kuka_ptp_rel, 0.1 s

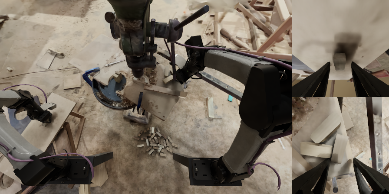R joints 12 124 85 -39 -6 -30, 434 -197 19, 19 15 -97, 67 -74 2, 55. L joints 46 162 95 -33 -17 64, 229 623 -206, -32 9 -94, -32 -95 2, 49. Camera 96 -15 612, 35 0 -94, 1 -100 1

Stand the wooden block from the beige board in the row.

R: GRIP(54.4)
L: PTP_REL {A1 -0.05, A2 0.04, A3 -0.08, A4 0.17, A5 0.00, A6 0.09}
L: GRIP(49.4)
